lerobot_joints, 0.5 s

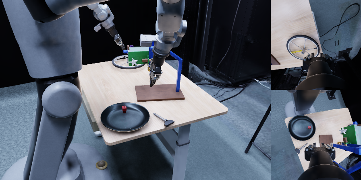R joints 50 49 -104 107 5 15 -38, 387 -75 141, -4 36 -93, 34 88 32, 29. L joints 121 27 -34 -75 76 -3 -24, 486 544 73, 47 -17 -87, 28 96 -3, 33. Camera -24 -905 628, 33 81 -49, 93 -38 -1
{"right_j1.pos": 49.8, "right_j2.pos": 49.2, "right_j3.pos": -104.2, "right_j4.pos": 107.4, "right_j5.pos": 4.7, "right_j6.pos": 15.3, "right_j7.pos": -37.9, "right_grip.pos": 29, "left_j1.pos": 121.2, "left_j2.pos": 27.5, "left_j3.pos": -33.6, "left_j4.pos": -75.0, "left_j5.pos": 75.9, "left_j6.pos": -3.0, "left_j7.pos": -23.8, "left_grip.pos": 32}

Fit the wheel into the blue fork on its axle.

{"right_j1.pos": 45.6, "right_j2.pos": 45.3, "right_j3.pos": -105.0, "right_j4.pos": 101.6, "right_j5.pos": 15.3, "right_j6.pos": 12.6, "right_j7.pos": -41.0, "right_grip.pos": 30, "left_j1.pos": 122.9, "left_j2.pos": 27.5, "left_j3.pos": -33.7, "left_j4.pos": -73.3, "left_j5.pos": 76.9, "left_j6.pos": -1.3, "left_j7.pos": -24.3, "left_grip.pos": 33}
